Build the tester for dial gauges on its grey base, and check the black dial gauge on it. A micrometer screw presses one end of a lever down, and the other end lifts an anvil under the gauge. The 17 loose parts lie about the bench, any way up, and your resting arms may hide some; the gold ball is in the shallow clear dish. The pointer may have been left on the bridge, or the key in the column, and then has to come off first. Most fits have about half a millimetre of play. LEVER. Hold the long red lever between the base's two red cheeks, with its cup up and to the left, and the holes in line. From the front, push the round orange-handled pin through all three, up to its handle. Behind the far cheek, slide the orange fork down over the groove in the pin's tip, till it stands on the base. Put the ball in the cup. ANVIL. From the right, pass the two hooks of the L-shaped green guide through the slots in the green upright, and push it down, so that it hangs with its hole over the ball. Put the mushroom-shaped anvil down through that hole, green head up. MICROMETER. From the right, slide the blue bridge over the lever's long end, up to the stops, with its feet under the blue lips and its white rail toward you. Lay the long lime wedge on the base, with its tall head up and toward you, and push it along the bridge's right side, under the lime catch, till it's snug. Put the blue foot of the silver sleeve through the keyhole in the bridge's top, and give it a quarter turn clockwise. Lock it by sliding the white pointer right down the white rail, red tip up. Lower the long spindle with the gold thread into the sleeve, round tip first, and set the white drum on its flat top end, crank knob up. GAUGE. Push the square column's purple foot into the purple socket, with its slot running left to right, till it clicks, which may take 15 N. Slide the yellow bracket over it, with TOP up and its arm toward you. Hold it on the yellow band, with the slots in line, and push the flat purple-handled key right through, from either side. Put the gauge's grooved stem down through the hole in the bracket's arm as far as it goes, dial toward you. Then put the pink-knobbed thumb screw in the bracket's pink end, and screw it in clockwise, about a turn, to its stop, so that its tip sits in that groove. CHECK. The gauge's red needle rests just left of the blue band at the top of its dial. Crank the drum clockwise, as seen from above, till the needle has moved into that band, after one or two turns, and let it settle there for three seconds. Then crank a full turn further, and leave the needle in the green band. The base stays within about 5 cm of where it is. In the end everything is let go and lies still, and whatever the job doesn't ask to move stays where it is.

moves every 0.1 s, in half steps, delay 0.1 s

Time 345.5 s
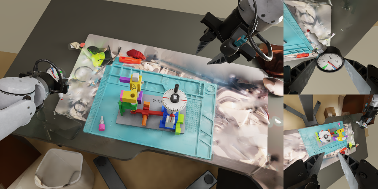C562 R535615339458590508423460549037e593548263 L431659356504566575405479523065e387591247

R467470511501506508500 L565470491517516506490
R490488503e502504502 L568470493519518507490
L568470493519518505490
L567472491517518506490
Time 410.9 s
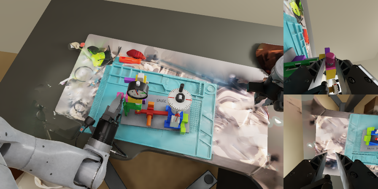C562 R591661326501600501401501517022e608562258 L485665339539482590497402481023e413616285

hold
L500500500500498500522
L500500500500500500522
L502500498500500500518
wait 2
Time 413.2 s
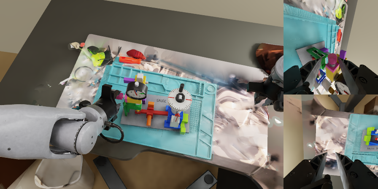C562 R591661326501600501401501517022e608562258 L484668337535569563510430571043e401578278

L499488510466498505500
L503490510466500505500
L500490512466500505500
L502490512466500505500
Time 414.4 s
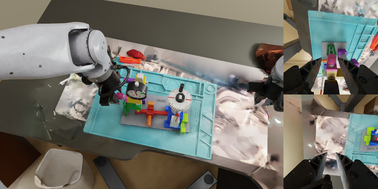C562 R591661326501600501401501517022e608562258 L484667336525596490513506599043e421565292

L499500508465500507500
L501500506463500507500
L501502506462500505500
L501504504464500505500
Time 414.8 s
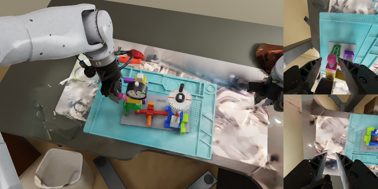C562 R591661326501600501401501517022e608562258 L483666336521591464513534593043e433569300

L501504504464500505500e580546535
L503504506480500503460e553528521
L495508509497500505460
L496502503500500502470
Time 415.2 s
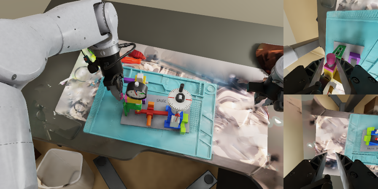C562 R591661326501600501401501517022e608562258 L484667336520584450512548587023e443574305

L496500501500500502478
L496500501500500502478
L496500501500500502478
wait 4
L500500500516500498490
L504502501532498496490
L506500501538498495490
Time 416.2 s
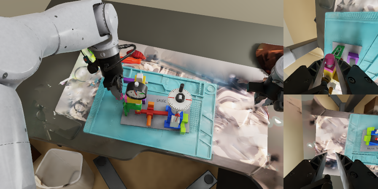C562 R591661326501600501401501517022e608562258 L484667336520589460512539591023e438571302

L506498501540500495490
L504498501539500493490
L504498499539500493490
L504498497539500493490e452472462
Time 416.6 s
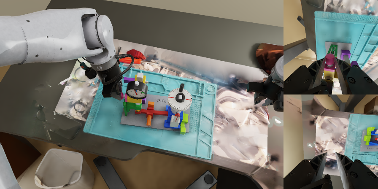C562 R591661326501600501401501517022e608562258 L484667337524596487513511599023e427563295

L504498497537502493490e457478464
L504498497538500495490
L504496497538500495490
L504498497537500493490
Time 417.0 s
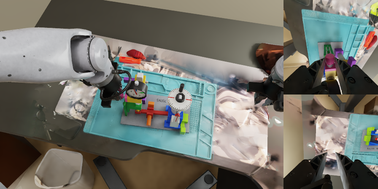C562 R591661326501600501401501517022e608562258 L484667338526595514513482597023e418560288

L505498495537500493490
L505498495537500493490
L505498495535500493490
L505498495535500493490
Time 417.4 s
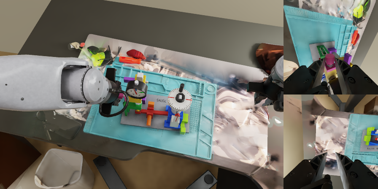C562 R591661326501600501401501517022e608562258 L484667339530586541512454588023e410563283

L505498493535500493490
L505500493535500493490
L505502493535500493490
L505502493535500493490
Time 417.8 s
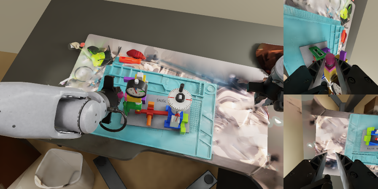C562 R591661326501600501401501517022e608562258 L485666339533570563510431572023e406570282

L505502493535500493490
L505502493535502493490
L505502493535502493490
L503502495535500493490
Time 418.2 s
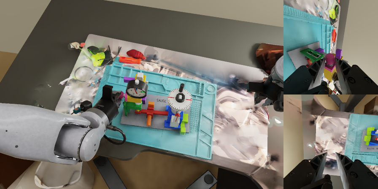C562 R591661326501600501401501517022e608562258 L485666339536549579507414550023e406580285

L506502497537500493490
L506502497537500493490
L506502497538500495490
L506502497538500495490e525568517
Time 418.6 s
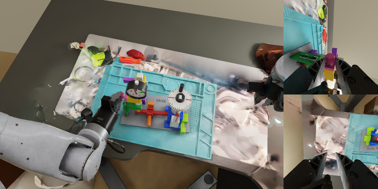C562 R591661326501600501401501517022e608562258 L485665339537524590504403524023e409592288

L506502499537500493490
L506500499537500493490
L504500499537500493490
L504500499538500495490e502580473
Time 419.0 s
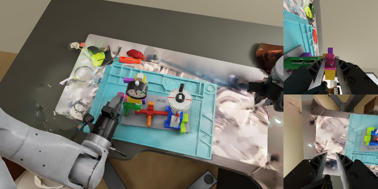C562 R591661326501600501401501517022e608562258 L485665339538497593500400497023e412606289

L504500499538500495490e489590449
L496500501522498495490
L496502501505498495490
hold
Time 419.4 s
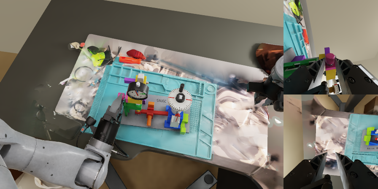C562 R591661326501600501401501517022e608562258 L486665339538481591498402480023e412617284

hold
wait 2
L500498502500498500522
L500498502500498500522
L500498502500500500518
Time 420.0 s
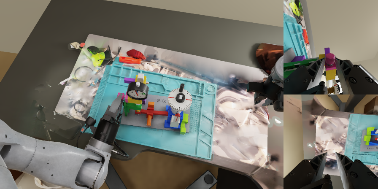C562 R591661326501600501401501517022e608562258 L486665339537481591498402480040e412617284

hold
hold
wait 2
L496502501484500502500
L494504499468500504500
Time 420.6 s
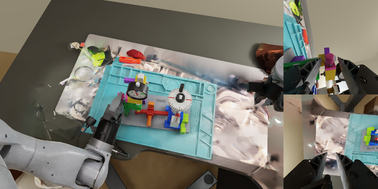C562 R591661326501600501401501517022e608562258 L486665339538485591498401485043e411614284

L494498499462500505500
L496494501462500503500
L498492502464498503500
L498492502464498503500
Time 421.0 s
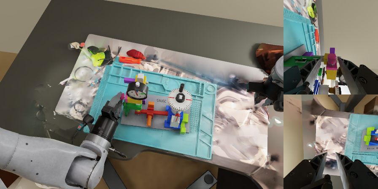C562 R591661326501600501401501517022e608562258 L485667339537513592502401514043e405603283

L500492502464500505500e486430500
L499490504464500503500e490426499
L503488504466502503500
L501488506466500505500
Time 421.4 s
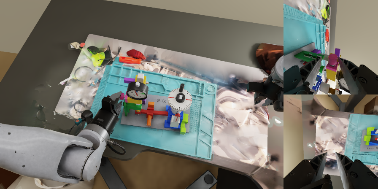C562 R591661326501600501401501517022e608562258 L485667338537540584506409541043e402591281

L499490506464500505500
L501486506464500503500
L501486506466498503500
L503488508466500503500
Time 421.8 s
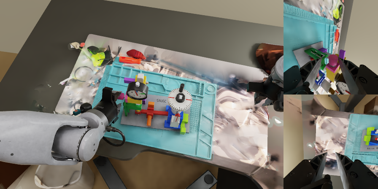C562 R591661326501600501401501517022e608562258 L484668337534564569508425565043e400582278

L503488508466500505500
L500486512468500504500
L504488512468500504500
L502490512466500505500
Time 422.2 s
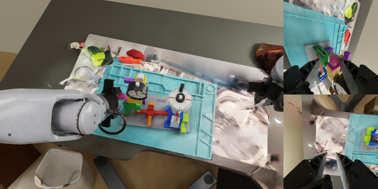C562 R591661326501600501401501517022e608562258 L484668336532581549511446583043e402575279

L504490512466500505500
L500490512466500505500
L502492512464500505500
L502494512464500505500
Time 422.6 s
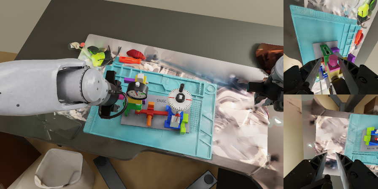C562 R591661326501600501401501517022e608562258 L484668336529593524512472595043e408569284

L504494512466500505500
L501496508464500505500
L501498508464500505500
L501498508464500505500
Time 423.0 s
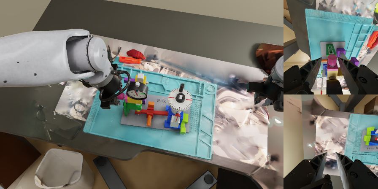C562 R591661326501600501401501517022e608562258 L484667336526597497513499599043e417566291

L503500506464500505500e566498541
L503500508464500505500e568506541
L497504506463500507500
L499504506463498507500
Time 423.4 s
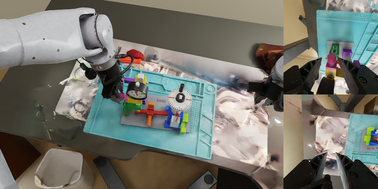C562 R591661326501600501401501517022e608562258 L484666336523593470513527595043e430568298

L501504504465500507500
L501506504464500505500
L501508504478500503460
L501508506494498503460e523510507
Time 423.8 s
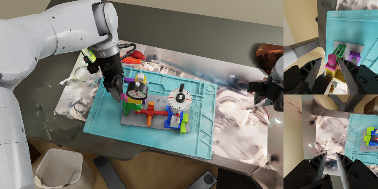C562 R591661326501600501401501517022e608562258 L484667336520584450512549587030e440574304

L500502502500500500470
L498500502502500502478
L498500502500500500478
L500500502500500500478
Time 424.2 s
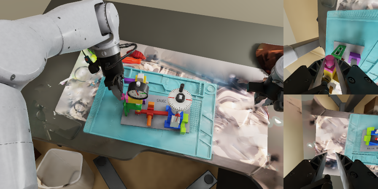C562 R591661326501600501401501517022e608562258 L484667336520584450511549587023e443575305

hold
hold
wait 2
L500502500516500498490
L500504502534500495490
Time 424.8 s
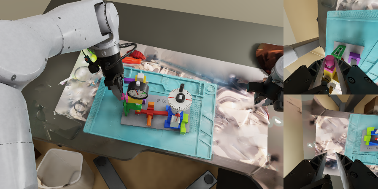C562 R591661326501600501401501517022e608562258 L485667336520586453512545588023e440573303

L500500500540500495490
L502498500538500495490
L500498500538500495490
L500498500538500495490
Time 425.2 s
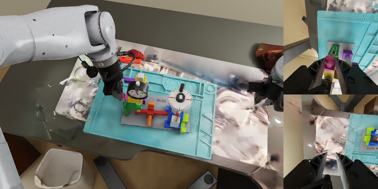C562 R591661326501600501401501517022e608562258 L485667337523595480513518598023e428565297

L502498498538500495490
L502498498537500493490
L500498498537500493490e457486464
L500498498538500495490e461492465
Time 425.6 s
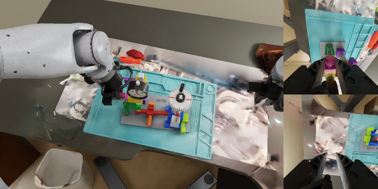C562 R591661326501600501401501517022e608562258 L485667338527596507513489599023e418563290

L500498498538500495490
L501498496537500493490
L501498496537500493490
L501500496536500495490
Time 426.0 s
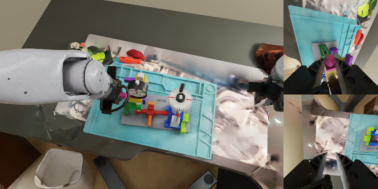C562 R591661326501600501401501517022e608562258 L485667339530589534512461591023e410564284

L501500494536500495490
L503502494535500493490
L503502494535500493490
L501502494536500495490
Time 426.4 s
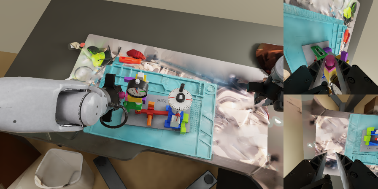C562 R591661326501600501401501517022e608562258 L485666339533575558510437577023e406570282

L503502494536500495490
L503502494535500493490
L503504494535500493490
L501504494536500495490
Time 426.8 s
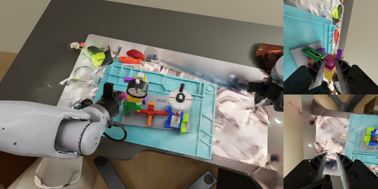C562 R591661326501600501401501517022e608562258 L485666339535555576507418556023e405579283

L503502495536502495490
L504502497536502495490
L504502497538500495490
L504502497538500495490e528562524
